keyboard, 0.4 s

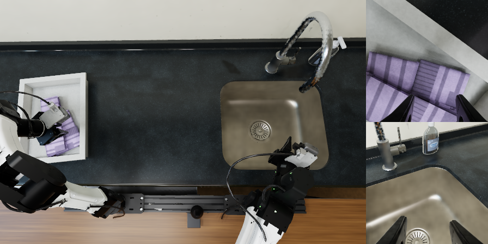R 345 735 110, 42 35 84, 89 0 -45, 34. L -479 804 179, 23 96 18, 59 1 -81, 41. Camera 915, -3 97 24, 100 3 0

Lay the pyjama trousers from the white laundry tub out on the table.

R> d4 s2 e1 x1 L> a9 f9 s2 k1 e2 l2 x1
